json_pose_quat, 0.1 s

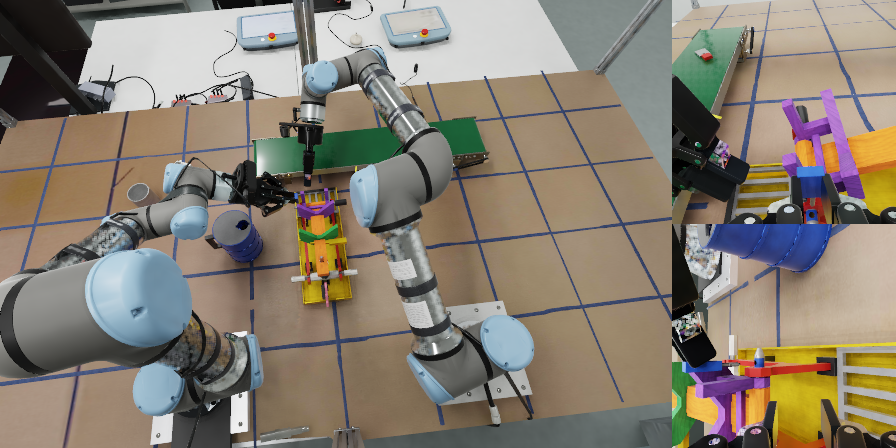R 528 33 128, -79 18 -59, 60 2 -80, 32. L 452 80 176, 2 -86 -51, -100 0 -3, 17. Camera -36 -11 1019, 42 -3 -91, -11 -99 -2
{"right": {"position": [0.528, 0.033, 0.128], "rotation": [0.375, -0.654, -0.606, 0.253], "gripper": 0.032}, "left": {"position": [0.452, 0.080, 0.176], "rotation": [0.341, 0.609, -0.618, 0.362], "gripper": 0.017}}

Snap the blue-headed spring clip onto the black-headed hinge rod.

{"left": {"position": [0.452, 0.080, 0.171], "rotation": [0.343, 0.610, -0.617, 0.360], "gripper": 0.000}}
